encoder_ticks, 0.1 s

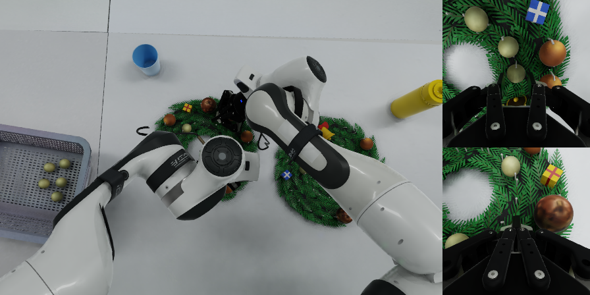R joints 8 46 19 -79 34 126 -102, 645 11 31, -16 64 -75, 97 24 0, 0. L joints -21 24 -25 -104 14 126 0, 492 -3 50, 0 1 -100, -75 -66 0, 37. Camera 435 1 867, 15 -1 -99, 2 -100 1
2134,2570,2265,1148,2434,3481,893,0,1807,2320,1761,860,2204,3484,2045,37

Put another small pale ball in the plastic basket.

2139,2595,2265,1166,2433,3488,885,0,1803,2339,1765,859,2214,3506,2041,37
